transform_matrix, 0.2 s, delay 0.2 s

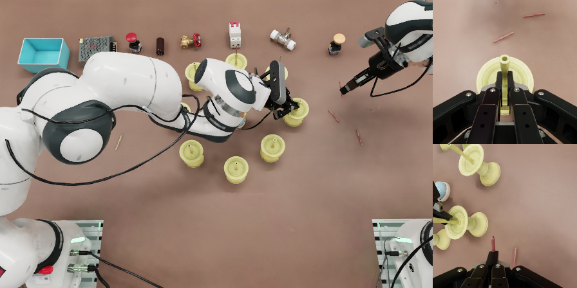R 451 -339 121, -12 52 -85, 55 -68 -49, 3. L 414 -186 93, -1 -79 -61, -100 1 0, 7. Camera -36 21 1051, 32 4 -95, 0 -100 -4
right matrix: 0.827 0.551 -0.115 0.451 0.523 -0.676 0.519 -0.339 0.208 -0.489 -0.847 0.121; gripper: 0.003
left matrix: -0.009 -1.000 -0.009 0.414 -0.612 0.012 -0.791 -0.186 0.791 -0.002 -0.612 0.093; gripper: 0.007

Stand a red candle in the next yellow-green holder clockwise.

right matrix: 0.548 0.831 -0.093 0.421 0.539 -0.266 0.799 -0.275 0.639 -0.488 -0.594 0.158; gripper: 0.000
left matrix: -0.007 -1.000 -0.010 0.413 -0.618 0.012 -0.786 -0.184 0.786 0.001 -0.618 0.089; gripper: 0.000
